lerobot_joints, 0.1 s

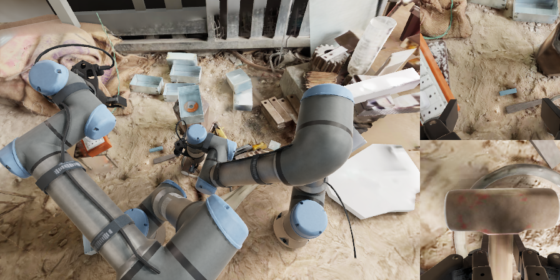R joints -22 -105 -125 -36 90 -1, 303 95 27, 3 8 -100, 93 -37 0, 28. L joints -45 -53 -112 -84 71 39, 371 371 408, 46 2 -89, 3 -100 0, 88. Camera -146 21 1004, 52 0 -85, -4 -100 -3
{"right_j1.pos": -22.2, "right_j2.pos": -104.5, "right_j3.pos": -124.6, "right_j4.pos": -35.9, "right_j5.pos": 90.4, "right_j6.pos": -0.8, "right_grip.pos": 32, "left_j1.pos": -44.6, "left_j2.pos": -53.4, "left_j3.pos": -112.0, "left_j4.pos": -83.8, "left_j5.pos": 71.3, "left_j6.pos": 39.2, "left_grip.pos": 100}

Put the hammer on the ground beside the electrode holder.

{"right_j1.pos": -23.0, "right_j2.pos": -99.1, "right_j3.pos": -122.8, "right_j4.pos": -43.1, "right_j5.pos": 90.3, "right_j6.pos": -0.8, "right_grip.pos": 0, "left_j1.pos": -44.6, "left_j2.pos": -53.4, "left_j3.pos": -112.0, "left_j4.pos": -83.8, "left_j5.pos": 71.3, "left_j6.pos": 39.2, "left_grip.pos": 100}
